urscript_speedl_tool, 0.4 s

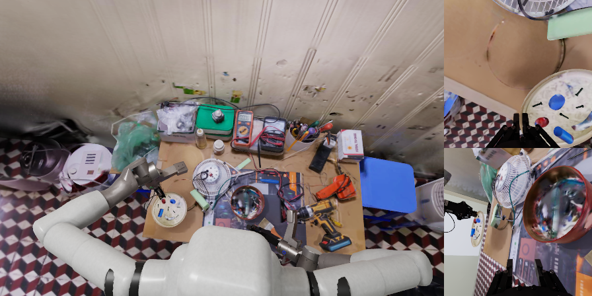R 119 1197 135, -74 47 49, 58 81 9, 33. L -269 1213 282, 5 100 -8, 50 -9 -86, 4. Camera 1308, 0 92 38, 100 0 0

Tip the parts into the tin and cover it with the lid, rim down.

speedl(in_tool([-0.001, -0.040, 0.026, 0.25, 0.30, 0.30]), a=5) # right
rq_move(137) # right
speedl(in_tool([0.102, 0.051, -0.062, 0.00, 0.00, 0.00]), a=5) # left
rq_move(255) # left
